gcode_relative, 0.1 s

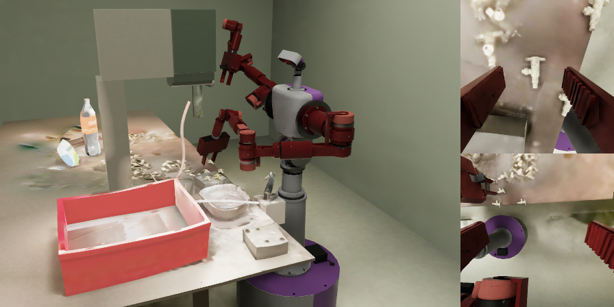R 193 -463 435, 30 3 -95, 1 -100 -3, 92. L 372 -223 74, 13 -38 -92, -94 -33 1, 55. Camera 943 1678 838, -32 -88 -34, -94 34 0

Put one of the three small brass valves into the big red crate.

T2 G91 G1 X2.4 Y-2.0 Z-7.2 A0.0 B0.0 C0.0 S54.3
